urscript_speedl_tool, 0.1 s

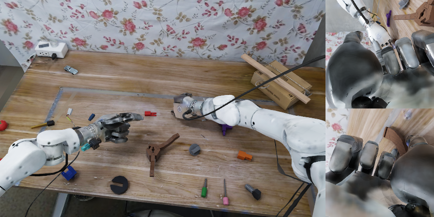R 99 880 651, 14 86 49, 96 -1 -27, 27, tips 31 -140 244, 30 -178 245, 29 -143 144, 51 -138 138, 63 -148 117. L -75 705 484, 100 -8 -1, 7 82 57, 29, tips -43 150 229, -42 188 229, -14 157 133, 6 159 130, 23 168 117. Camera 891, 0 80 60, 100 0 0

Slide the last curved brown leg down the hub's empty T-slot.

speedl(in_tool([-0.002, 0.001, 0.004, -0.01, 0.00, 0.02]), a=5) # right
rq_move(255) # right
set_thumb([0.020, -0.052, -0.028]) # right
set_index([0.013, 0.062, -0.026]) # right
set_middle([0.000, 0.000, 0.000]) # right
set_ring([0.000, 0.000, 0.000]) # right
set_little([0.000, 0.000, 0.000]) # right
speedl(in_tool([0.000, 0.000, 0.000, 0.00, 0.00, 0.00]), a=5) # left
rq_move(169) # left
set_thumb([0.000, 0.000, 0.000]) # left
set_index([0.000, 0.000, 0.000]) # left
set_middle([0.000, 0.000, 0.000]) # left
set_ring([0.000, 0.000, 0.000]) # left
set_little([0.000, 0.000, 0.000]) # left
